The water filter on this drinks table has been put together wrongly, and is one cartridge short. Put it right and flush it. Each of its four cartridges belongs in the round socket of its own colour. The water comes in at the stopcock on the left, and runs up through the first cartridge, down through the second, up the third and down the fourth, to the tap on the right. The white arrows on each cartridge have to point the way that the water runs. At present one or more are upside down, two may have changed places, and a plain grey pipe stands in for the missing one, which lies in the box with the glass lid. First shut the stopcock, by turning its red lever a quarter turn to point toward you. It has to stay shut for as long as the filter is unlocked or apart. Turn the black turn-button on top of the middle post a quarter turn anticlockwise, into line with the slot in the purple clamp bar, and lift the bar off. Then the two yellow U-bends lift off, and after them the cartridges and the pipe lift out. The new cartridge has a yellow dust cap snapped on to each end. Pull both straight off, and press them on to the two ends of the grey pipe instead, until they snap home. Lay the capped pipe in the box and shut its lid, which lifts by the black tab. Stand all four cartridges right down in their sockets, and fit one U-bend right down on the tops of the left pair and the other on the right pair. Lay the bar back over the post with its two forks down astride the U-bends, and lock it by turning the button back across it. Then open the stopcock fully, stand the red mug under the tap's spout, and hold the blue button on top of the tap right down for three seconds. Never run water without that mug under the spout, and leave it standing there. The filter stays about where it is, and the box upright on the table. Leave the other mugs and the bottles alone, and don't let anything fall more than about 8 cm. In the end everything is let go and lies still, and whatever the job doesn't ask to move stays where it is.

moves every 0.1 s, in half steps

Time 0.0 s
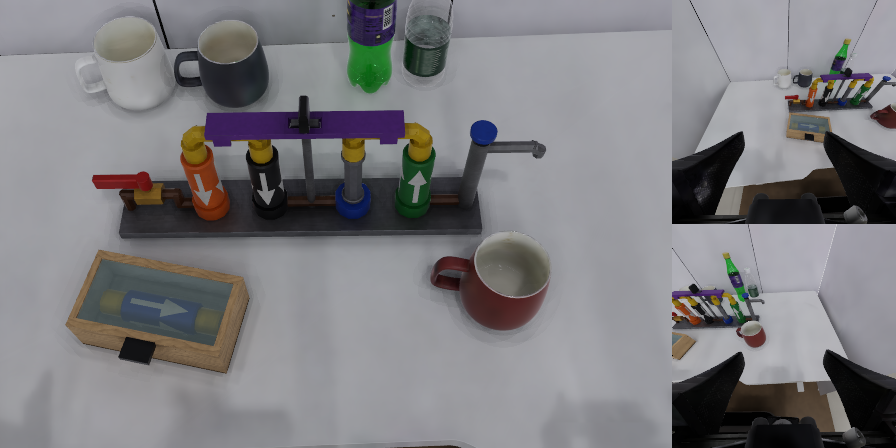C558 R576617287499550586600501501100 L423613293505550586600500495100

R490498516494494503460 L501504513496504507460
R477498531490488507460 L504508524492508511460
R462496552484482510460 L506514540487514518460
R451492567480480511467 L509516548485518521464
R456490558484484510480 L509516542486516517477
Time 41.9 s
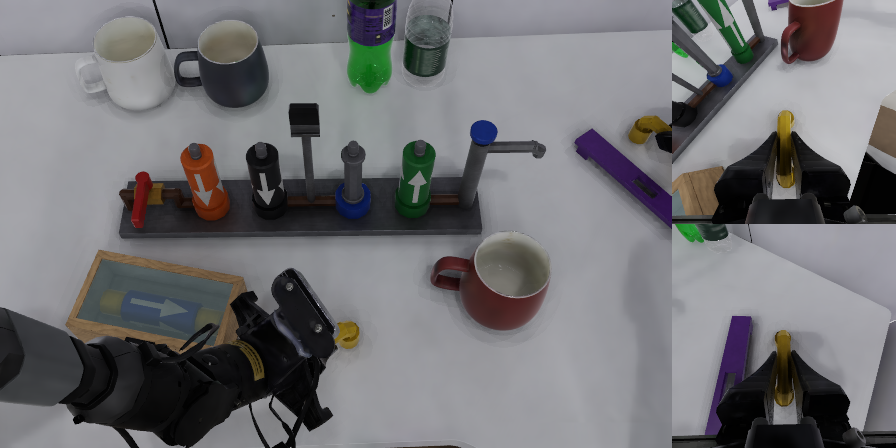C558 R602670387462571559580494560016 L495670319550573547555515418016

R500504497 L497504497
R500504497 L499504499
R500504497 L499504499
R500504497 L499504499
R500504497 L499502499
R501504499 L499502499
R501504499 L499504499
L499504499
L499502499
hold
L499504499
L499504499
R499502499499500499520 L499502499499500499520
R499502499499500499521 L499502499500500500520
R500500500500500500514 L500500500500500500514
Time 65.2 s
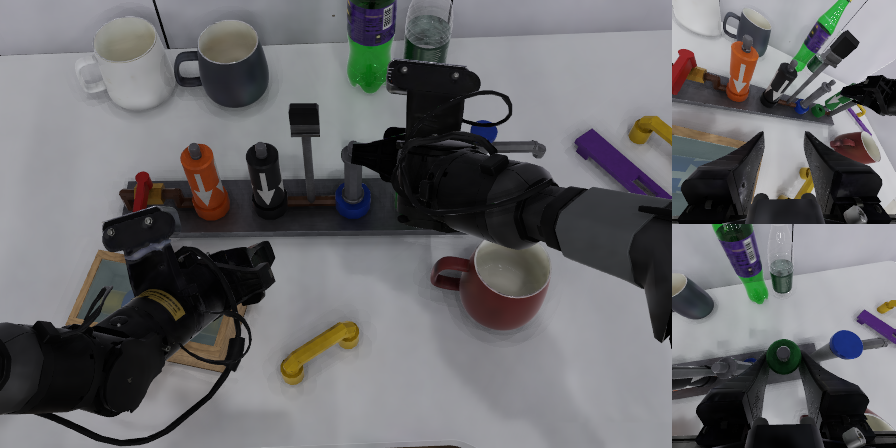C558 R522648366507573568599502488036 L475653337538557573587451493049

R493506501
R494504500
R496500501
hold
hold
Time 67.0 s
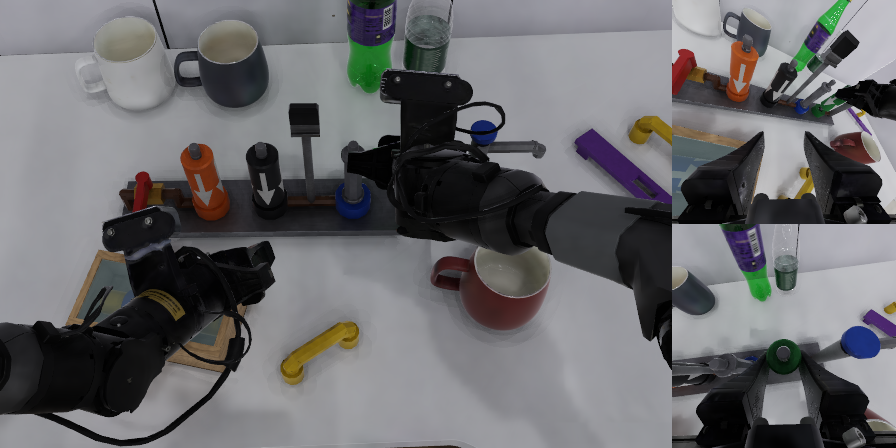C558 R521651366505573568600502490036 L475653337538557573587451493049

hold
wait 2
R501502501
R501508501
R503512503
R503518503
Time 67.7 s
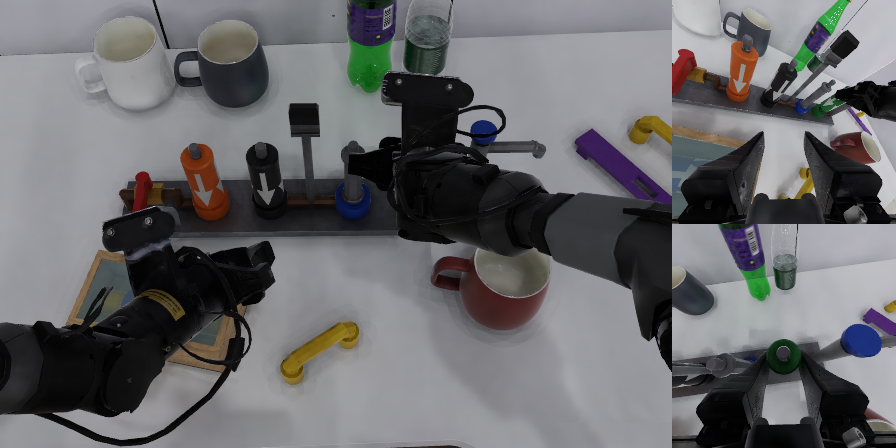C558 R521652366506573568599502490036 L475653337538557573587451493049

R503514503
R501516504
R500518503
R500522503
R500516503
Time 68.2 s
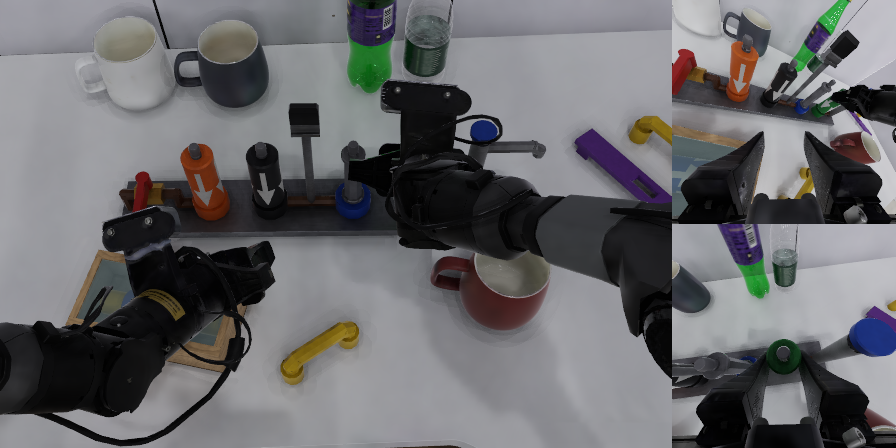C558 R521654366506573568599501490036 L475653337538557573587451493049

R500510503
R500504503
hold
R500504503
hold
R500502500500500500515
R500502500500500500515
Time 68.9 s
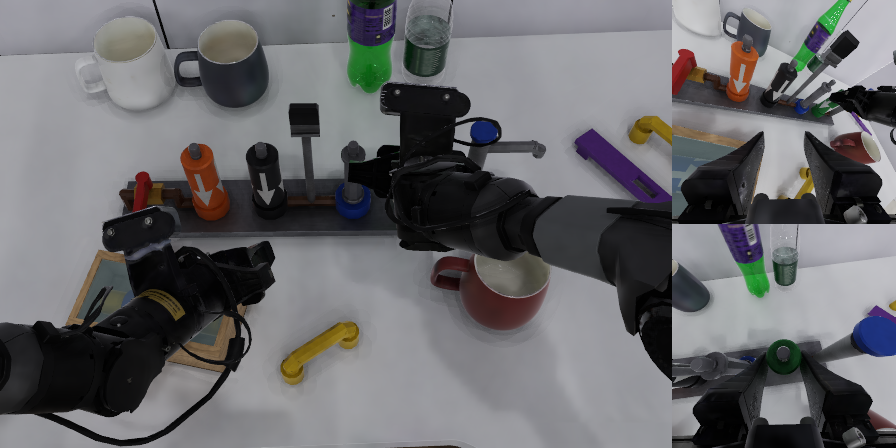C558 R521655366505573569600502490044 L475653337538557573587451493049

R500502500500500500510
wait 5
R500482483
R498464465
R491454458 L480504486499506507500
R480448458501498501500 L460508472494512514500
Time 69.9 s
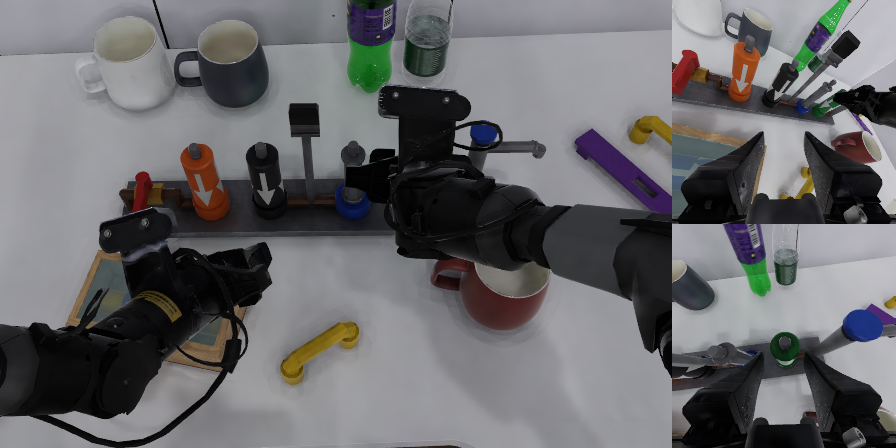C558 R520651362505573569600502490049 L473653336538557573587452493049

R463458469503496500500 L439506465490514518500
R452470478501494499500 L431502459487516521500
R449478486501494499500 L433500462487516521500
R435480489501492499500 L433494468486512523500
R424488489501490499500 L431486471485506521500
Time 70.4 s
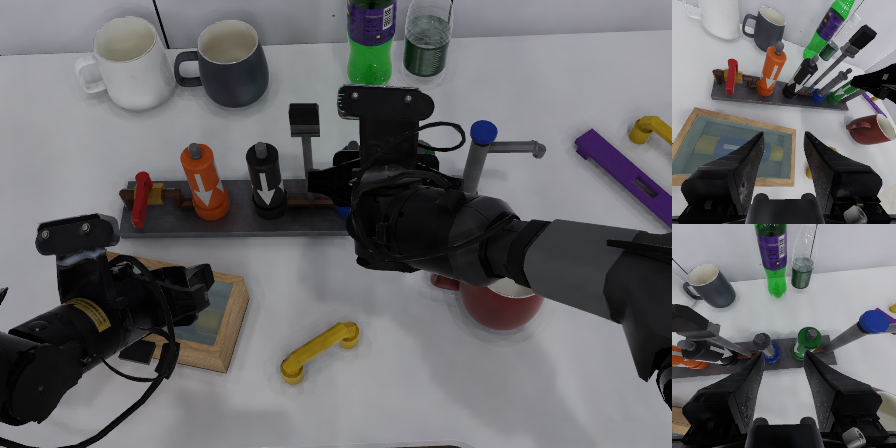C558 R509646359503571570600501495049 L459651330535566566592462490049

R418490489501488499500 L431484473485504521500
R415490492500488500500 L433478476486500523500
R414490493500488503500 L438470480487500524500
R414490496500490503500 L439462485487496524500
R414488502500490506500 L438462486487492524500
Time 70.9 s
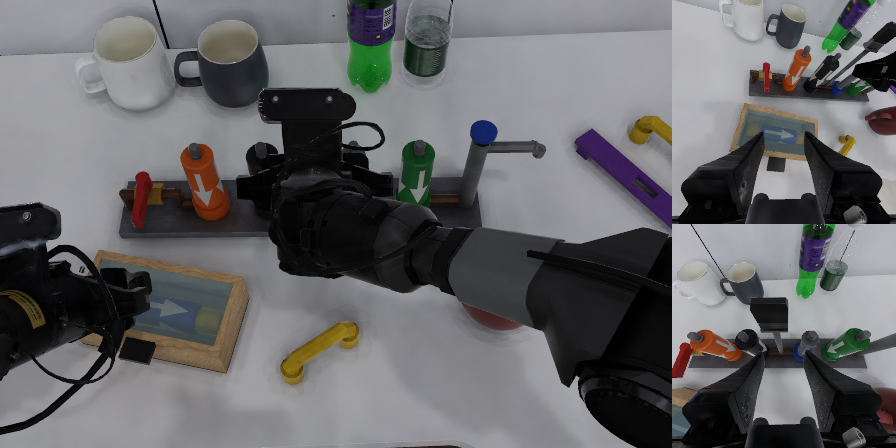C558 R492645358496570571600502504049 L445646326523576560597475495049

R414484507501490507500 L441462486487490524500
R414482513500488508500 L443464486489492523500
R412484512503484508500 L450468487492492520500
R415488512504482507500 L460474489493492516500
R422492507503482506500 L469478492494494514500
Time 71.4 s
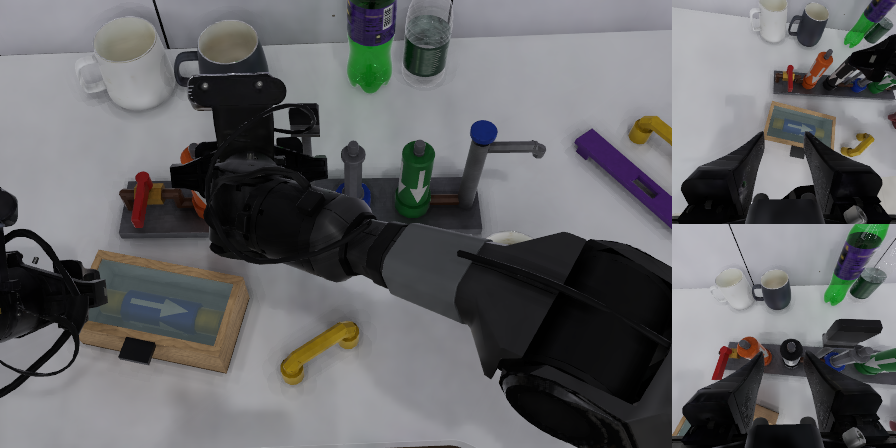C558 R475643362487569571599507512049 L436640323510582556599487501049

R441494503501486504500 L479482496496496510500
R449500497501486501500 L487486499497498506500
R455506494504488499500 L492490500
R458508492506488497500 L496492501
R463506492504488496500 L496492501
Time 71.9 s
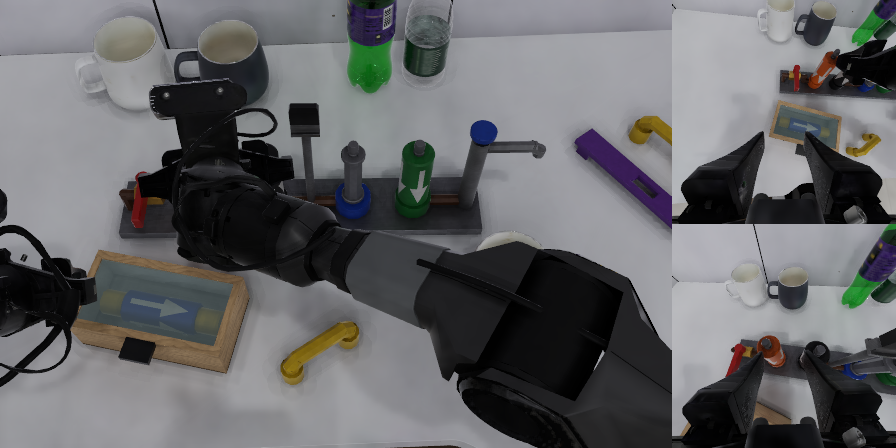C558 R467646361483568571598505519049 L433639323507583555599490503049

R472500494504490499500 L499492501
R477498497506492497500 L499494501
R479500496504492496500
R479502493504492496500
R480502492504492496500
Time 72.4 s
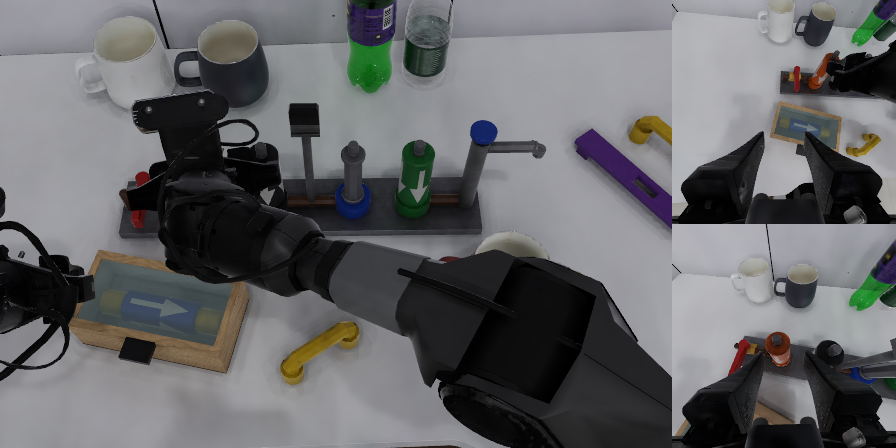C558 R463648361482568571597502523049 L433638323506583555600491503049

R484500493504494496500
R489496497
R493492499
R493490499
R493490499
R493490499
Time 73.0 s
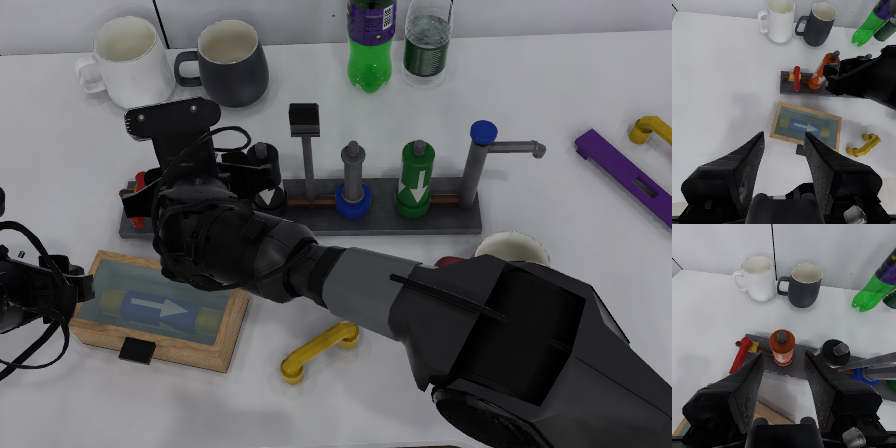C558 R462649360482567572597500525049 L433638323506583555600491503049

R496492499
R496494499
R497496500
R500496500
hold
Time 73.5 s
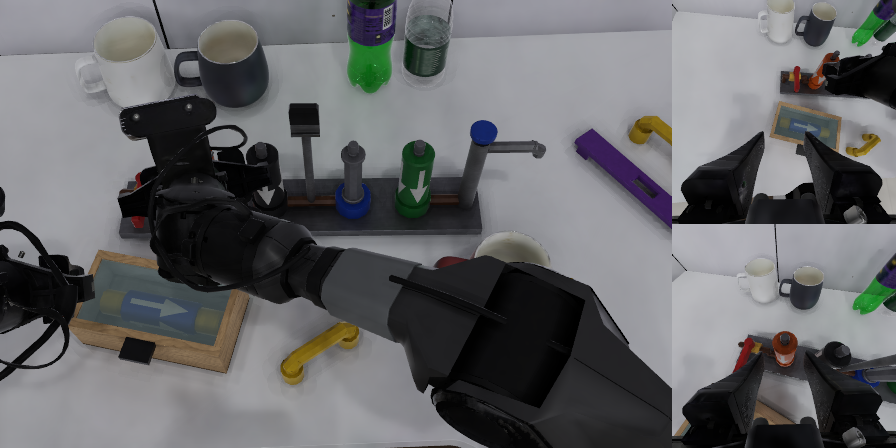C558 R461648360481567572597500526049 L433638323506583555600491503049

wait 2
R501512513
R500524525497502500500
R497530531
R497532534
R497530531
R496528530
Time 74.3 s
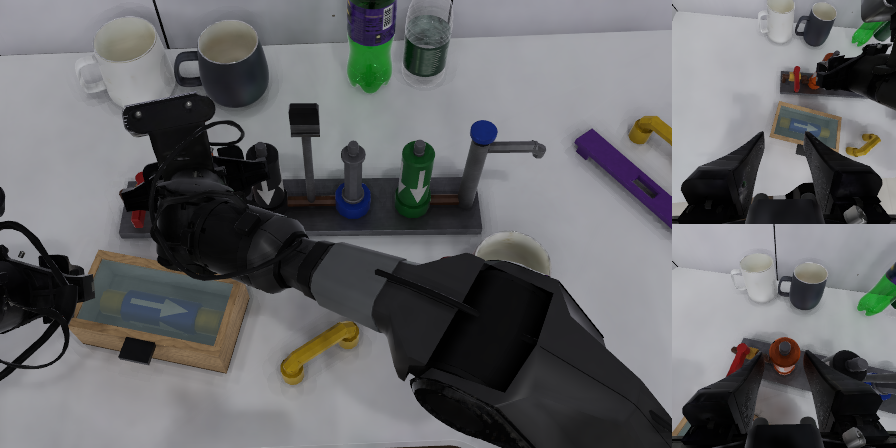C558 R460653365482567572597499525049 L433638323506583555600491503049

R496518521
R499510513
R500506506
R500502503
R500502503
R500504503
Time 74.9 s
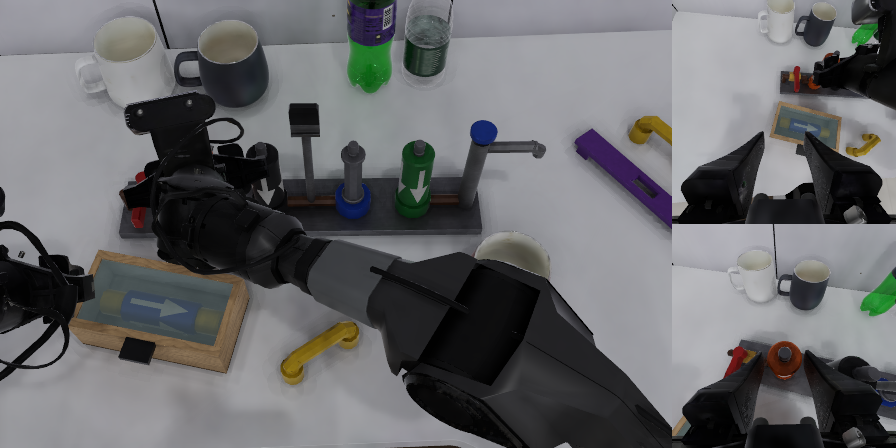C558 R460655367482567572597499525049 L433638323506583555600491503049

R500502503500502503472
R500502503500500503472
R499502501500500503486
R499502501501500501487
R500502500500500500487
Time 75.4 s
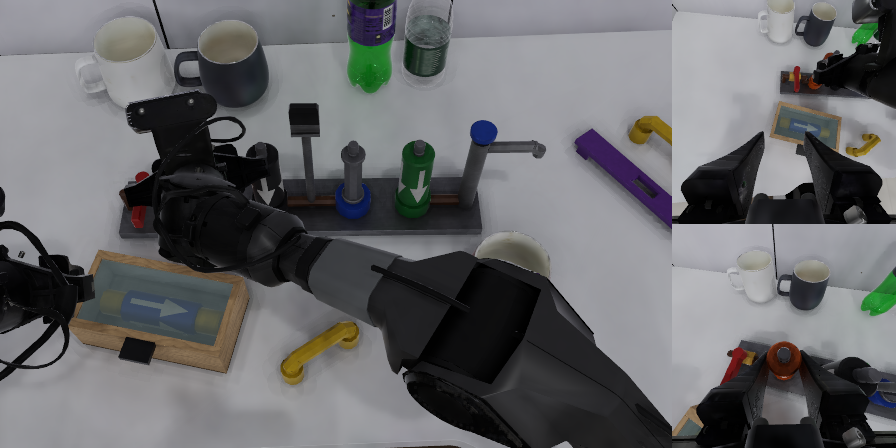C558 R460655367482567572597500525036 L433638323506583555600491503049

R500502500500500500487
R500490500
R500480500
R499472499
R499462499
R500454497
R501450499
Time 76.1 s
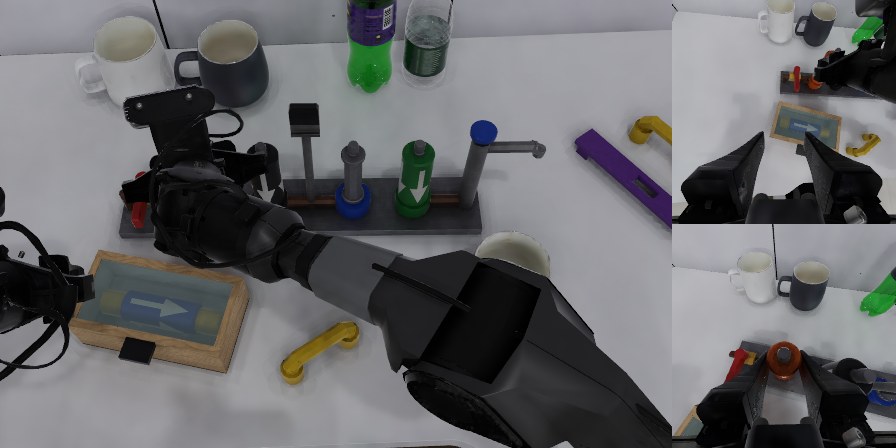C558 R460653367482568571597499525036 L433638323506583555600491503049

R501456499
R501460499
R500464500
R500466500
R500468500
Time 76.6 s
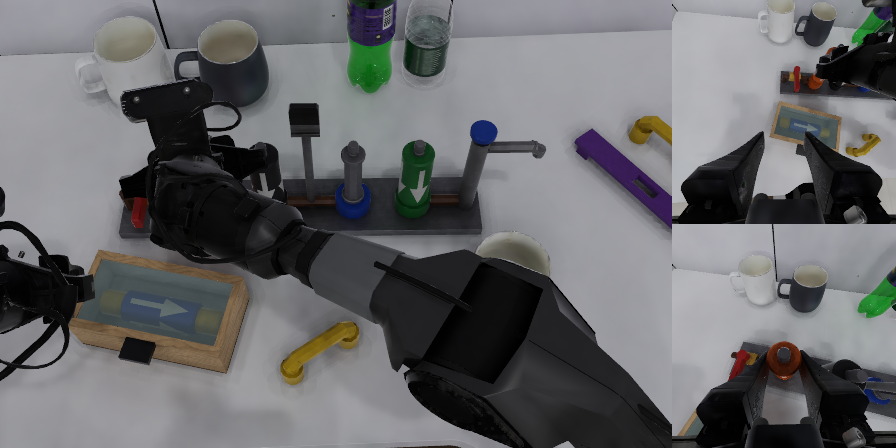C558 R460651367482568571597499525036 L433638323506583555600491503049

R503470500
R503474500
R500482500
R500492500
hold
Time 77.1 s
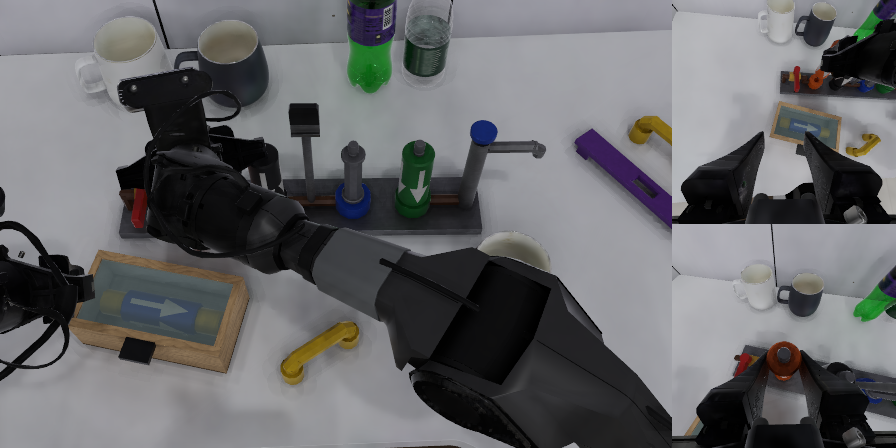C558 R460648367482567572597500525036 L433638323506583555600491503049

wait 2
R503496497496500507490 L507492504500494494500
R504490496489502514490 L514482508500488486500
R504480490482504524490 L521470515499482476500
R504476490479504530490 L528466517497478469500
R506472489475506534490 L533462518496476465500
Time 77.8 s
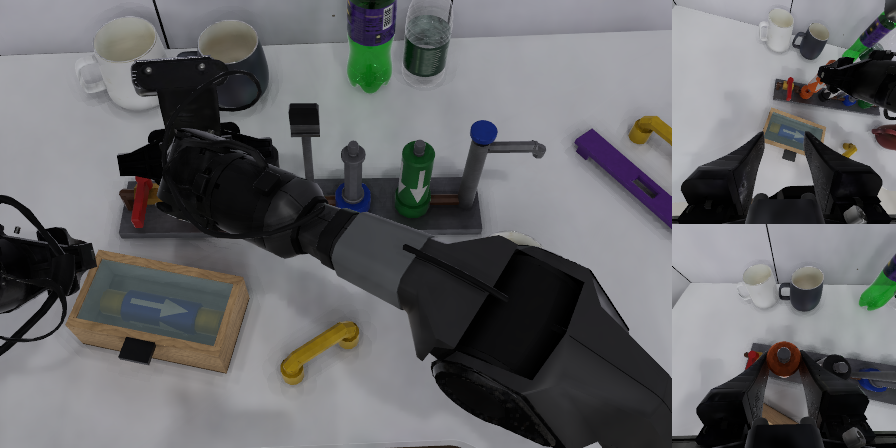C558 R461644365476572565597514521036 L437631326512581558597477511049

R504472487473506535490 L533462521494474460500
R503470486472506537490 L534460523494474460500
R503470486473506538490 L534458523493474459500
R503470489473506541490 L534460523491474460500
R503470492473506541490 L533460524491474460500
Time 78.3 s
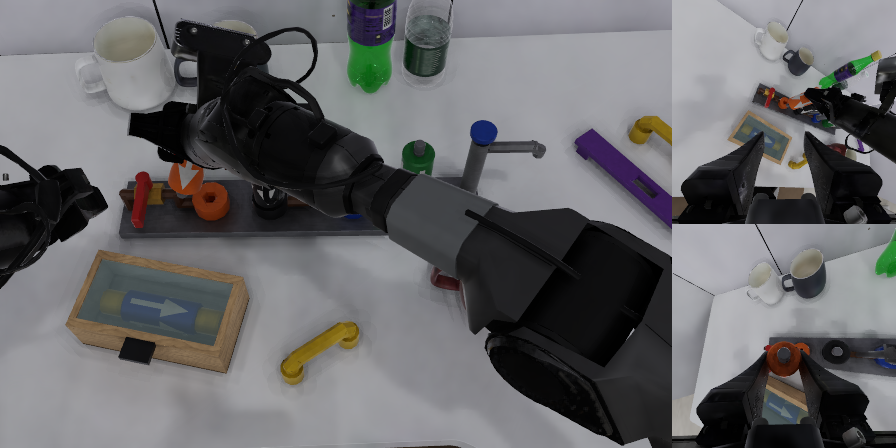C558 R463637362461576552591541509036 L444620331524575561583451527049

R503468492475508540490 L533460524491476458500
R504468493475508540490 L531460525491476458500
R503468494475510540490 L531460525491478458500
R504466496475510540490 L531458525491478458500
R503466497475512540490 L530460527489478458500
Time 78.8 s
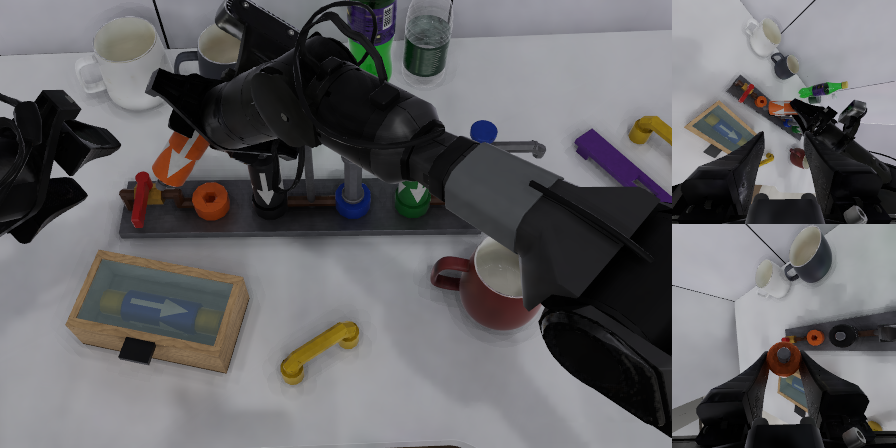C558 R464630360445572542577563492036 L450610337536568564560431541049

R503466497475512540490 L528460528489478458500
R504466499475514540490 L527464530487480456500
R507466499475514540490 L526466531486480458500
R507466499475516540490 L524472535484480459500
R508464500475516540490 L523476537484480459500
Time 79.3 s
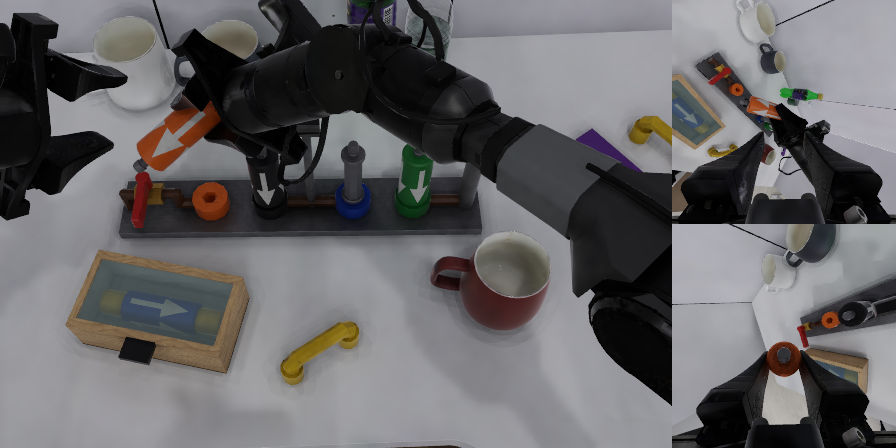C558 R465623358431564534557577472036 L455600343545560566531420552049

R507466501475518540490 L517484534483482463500
R508466503473518538490 L514490534484484468500
R508466503473518538490 L510496530486488475500
R511466503470516538490 L507502524489490480500
R511468503470516538490 L504506516491494489500
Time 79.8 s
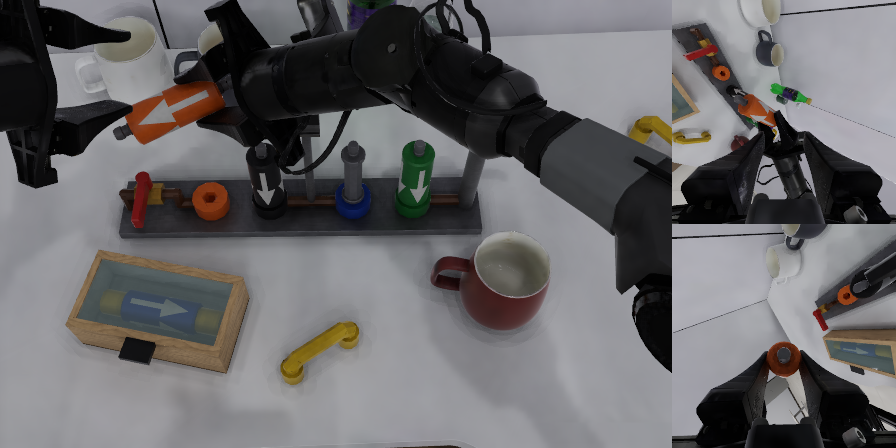C558 R467615358420550531532582452036 L457597349550556566510420560049

R513470501472516537490 L503508508494496494500
R508482500479512524490 L503508506
R506484500480510523490 L501508504
R506484500480510523490 L500508506
R508486500480510523490 L500508506
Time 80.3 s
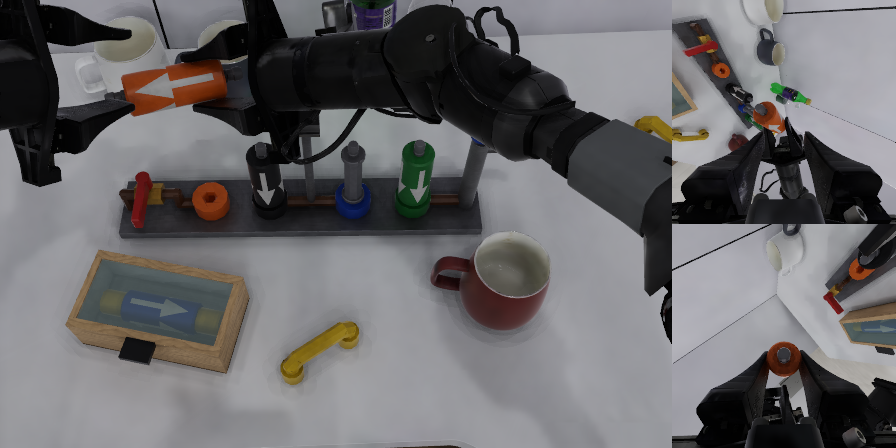C558 R468610357414540532513578439036 L457597349550556566508421561049

R508486500482510521490 L500508506
R508486500482510521490 L500504503
R507490501483508517490
R506492503486508514490
R506492503487506513490
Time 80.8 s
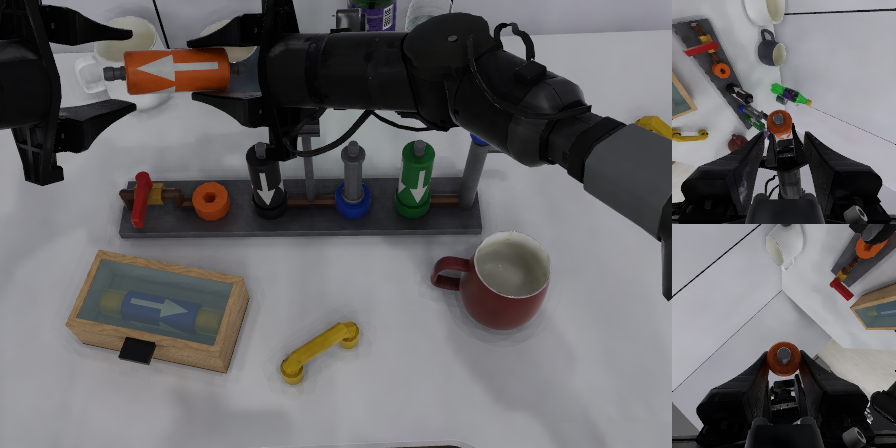C558 R469607357412532534501573431036 L457598350550556566507422562049

R503496500490504510490
R503500500493504507490
R503504500494502503490
R503506500
R501506501
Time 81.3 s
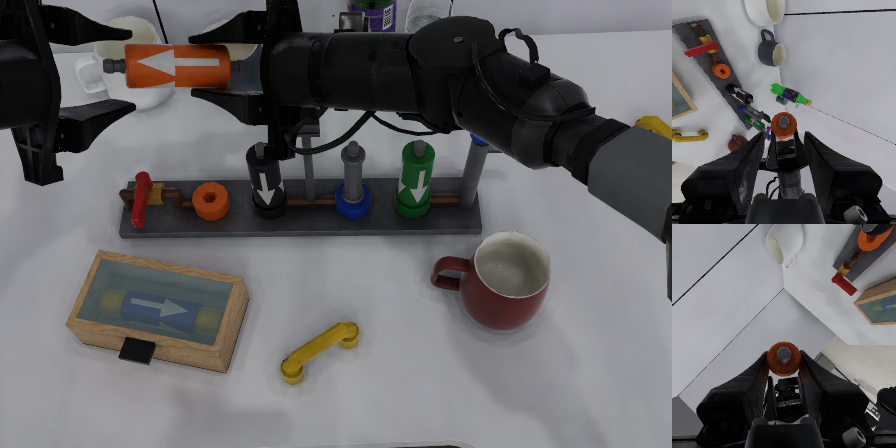C558 R469606357411531534497571430036 L457598350550556566507422562049

R501506501
R501504501
R501504501
hold
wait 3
L507508510
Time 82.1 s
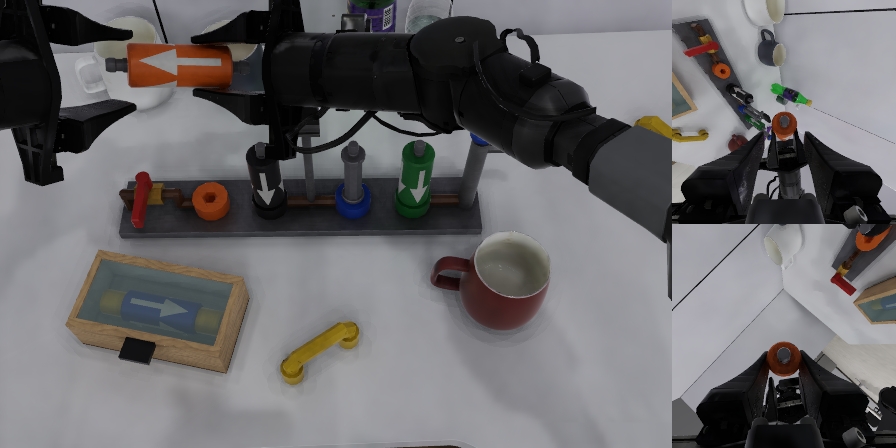C558 R470606358411531534497570429036 L457598350550556566507422562049

L514514517
L513514516
L513514516500502500500
L510512516
L510512516
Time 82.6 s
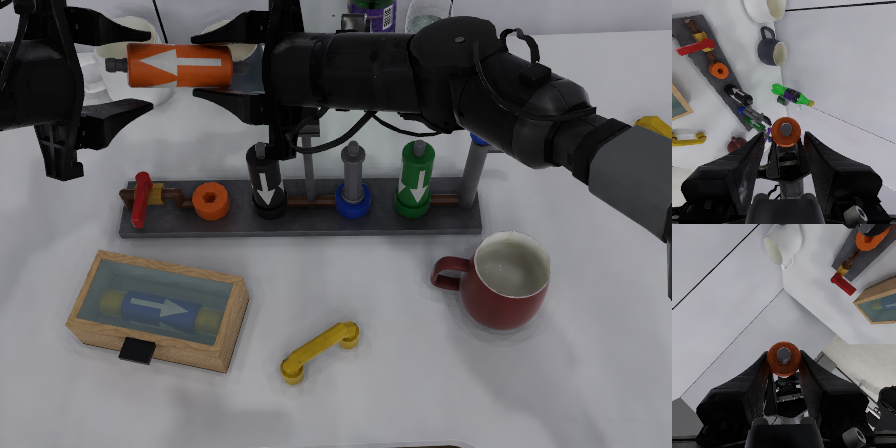C558 R470606358411531534497570429036 L459601353550557565508422562049

L510506513
L510504510
L511502511
L510504513
L510504513
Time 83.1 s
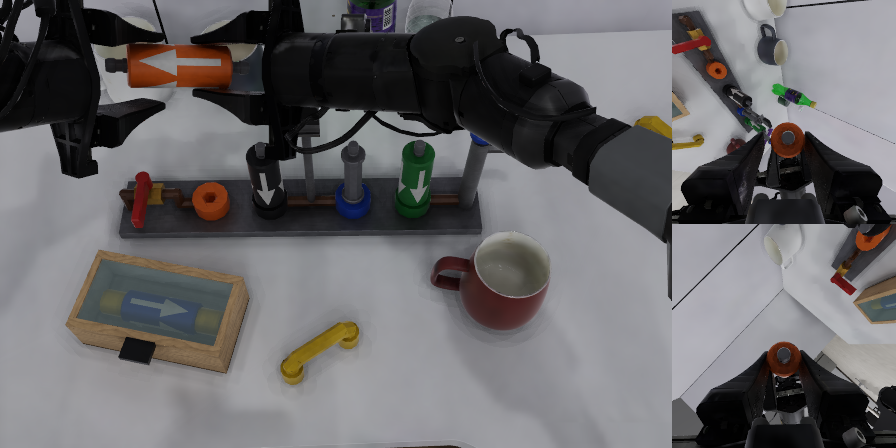C558 R470606357411531534497570429036 L461604355550557565509422562049

L507500510
L506496506
L504494504
L503492503
L503492503501502499472
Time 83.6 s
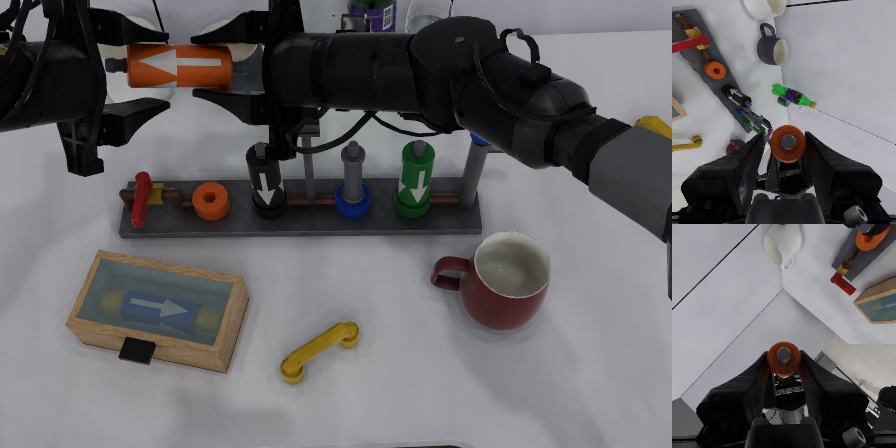C558 R469606357411531534497570428036 L462604356550557565508422562043

L503494503501500499472
L501498501501500499485
L501498499501500499487
L501498499500502500487
L501500499500500500487
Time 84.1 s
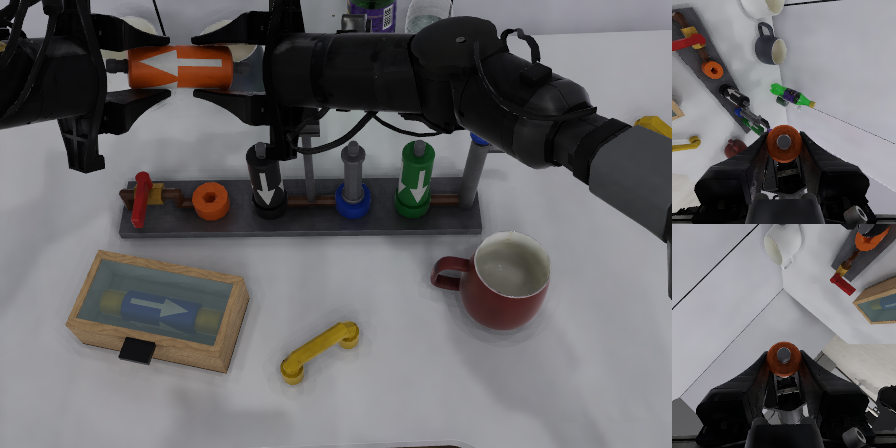C558 R470606357411531534497570429036 L462604356550557565508422562036

L501498499
L500498500
L500498500
L500498497
R500500500500500500515
R500500500500500500515 L500500500
R500500500500500500510
hold
